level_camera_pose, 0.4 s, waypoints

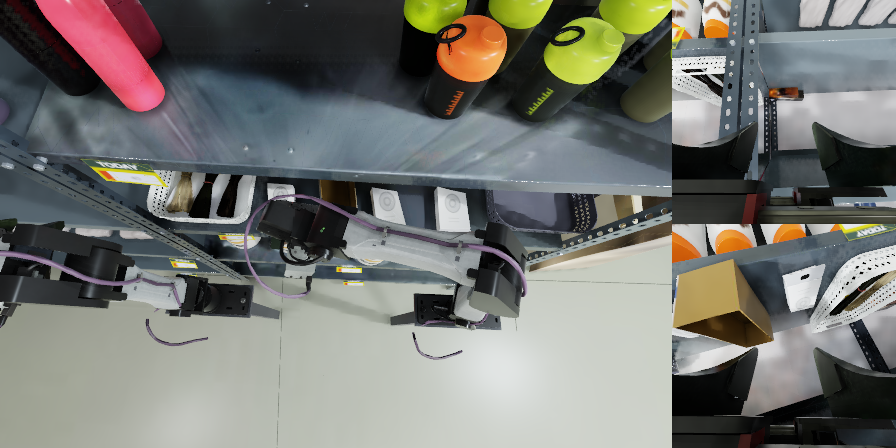R -69 679 260, -23 87 43, -96 -27 4, 87. L -596 610 194, -2 88 48, -100 -5 5, 87. Camera 831, 0 95 31, 100 0 0
R483670315477587543404473504087 L351652299498588548400495505087

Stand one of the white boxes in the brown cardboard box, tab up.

R465692321490589544401493491087
